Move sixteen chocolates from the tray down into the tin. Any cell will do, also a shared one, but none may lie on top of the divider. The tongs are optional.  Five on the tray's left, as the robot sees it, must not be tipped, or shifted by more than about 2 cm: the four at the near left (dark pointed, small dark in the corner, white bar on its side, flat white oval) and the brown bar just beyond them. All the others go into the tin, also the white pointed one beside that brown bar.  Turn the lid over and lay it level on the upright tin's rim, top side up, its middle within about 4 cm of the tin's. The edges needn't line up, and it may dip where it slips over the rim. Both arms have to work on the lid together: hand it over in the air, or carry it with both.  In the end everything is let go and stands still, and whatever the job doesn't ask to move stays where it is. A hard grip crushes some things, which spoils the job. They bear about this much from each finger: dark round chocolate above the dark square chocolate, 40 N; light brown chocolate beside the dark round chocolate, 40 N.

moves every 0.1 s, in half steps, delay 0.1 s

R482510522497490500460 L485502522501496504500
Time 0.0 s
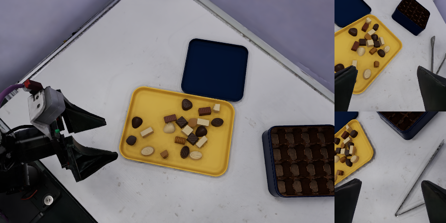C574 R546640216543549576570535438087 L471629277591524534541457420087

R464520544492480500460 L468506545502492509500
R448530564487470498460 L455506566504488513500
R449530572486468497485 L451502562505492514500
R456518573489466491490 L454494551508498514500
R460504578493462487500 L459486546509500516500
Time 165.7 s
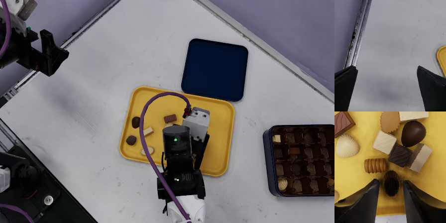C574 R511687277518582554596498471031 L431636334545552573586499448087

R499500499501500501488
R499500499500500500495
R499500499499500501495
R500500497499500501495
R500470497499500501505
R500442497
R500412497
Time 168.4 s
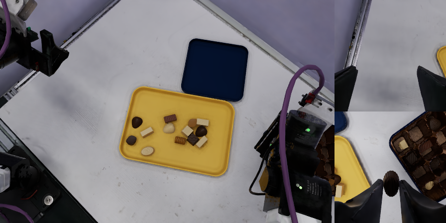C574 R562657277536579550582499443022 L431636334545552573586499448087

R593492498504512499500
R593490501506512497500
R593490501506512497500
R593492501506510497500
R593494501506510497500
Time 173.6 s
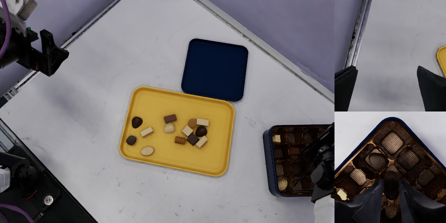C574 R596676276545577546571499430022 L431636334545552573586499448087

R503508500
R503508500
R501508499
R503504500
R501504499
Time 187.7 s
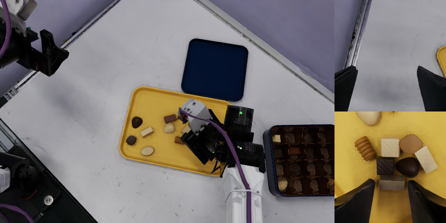C574 R521686284458582538568501573047 L431636334545552573586499448087

R500500500501500501479
R501500499500500500485
R501498499500500500493
R503498497500500500493
R503500497500500500493
R503470497
R503442497
R503414497499504499490
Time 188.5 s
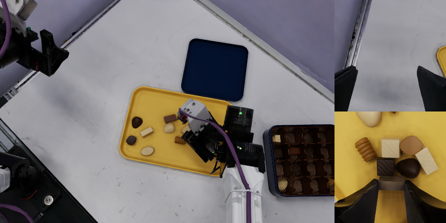C574 R521686284457582538568501574035 L431636334545552573586499448087

R504388502500506500490
R516378496501512499490
R523378484500518500490
R544392468497526500490
R562390461499530499490
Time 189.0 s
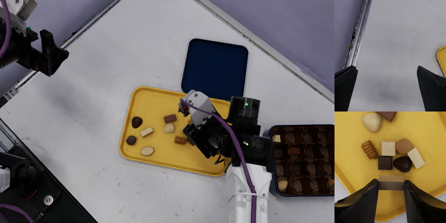C574 R521675285457582538569502573035 L431636334545552573586499448087

R586392461503534497490
R602398460506538495490
R604408459506540495490
R598420453503540494490
R593434450502540496490
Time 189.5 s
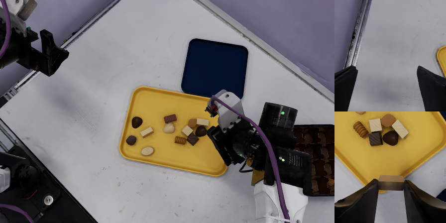C574 R534665279464582545580503560035 L431636334545552573586499448087

R593442450502540496490
R595448447502540496490
R597448451503542494490
R599450454505542493490
R599452457506542492490
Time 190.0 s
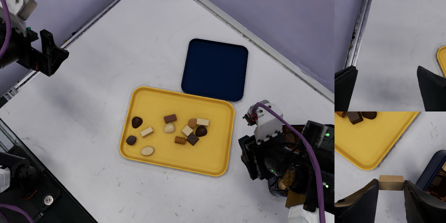C574 R549662271472583549590505543035 L431636334545552573586499448087

R601458459506540492490
R601462459506540492490
R601466459506538492490
R601470456506538492490
R599470457507536490490
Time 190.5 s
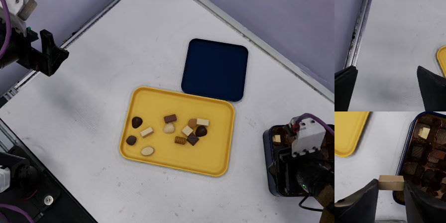C574 R566662263483583552597505524035 L431636334545552573586499448087

R599472457507534490490
R589482464507532490490
R578492469506528489490
R555492480506522489490
R542496486506518489490
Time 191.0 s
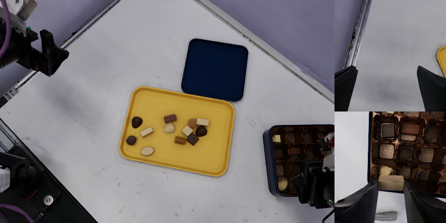C574 R579667256491583554600505508035 L431636334545552573586499448087

R537496493506514489490
R534488493506514489490
R534488493506512489490
R533490494506512489490
R529490493506512492490
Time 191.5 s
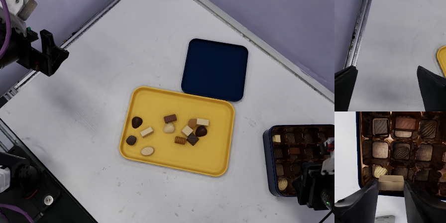C574 R581672256493583555600504506035 L431636334545552573586499448087

R529488493506510492490
R530486494505510490490
R527484494505510490490
R524486494503510492490
R524490494503510492490
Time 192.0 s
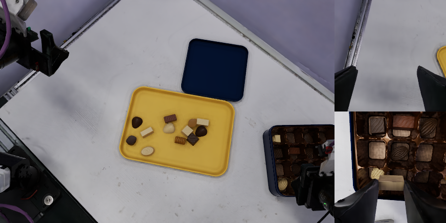C574 R582675255494583556600504505035 L431636334545552573586499448087

R524488494503510492490
R524488494503510492490
R524484494502510493490
R524482494502510493490
R523482492502510493490
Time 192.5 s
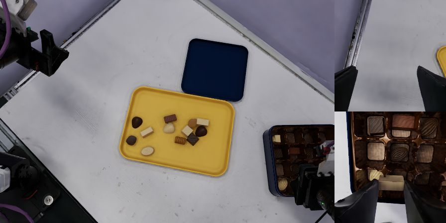C574 R582676255495582556600503505035 L431636334545552573586499448087

R523482492502510493490
R523482492500510494490
R522482491500510494490
R522482491500510494490
R522482491500510494490
R522482491500510494490
R522482491500510494490
R522482491500510494490
R520482492500508494490
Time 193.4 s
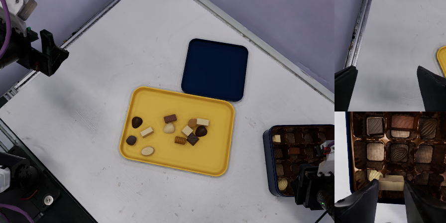C574 R582676256495582557600503504035 L431636334545552573586499448087

R517482492502508496490
R513482496502504496490
R509482498
R507482499
R507482499
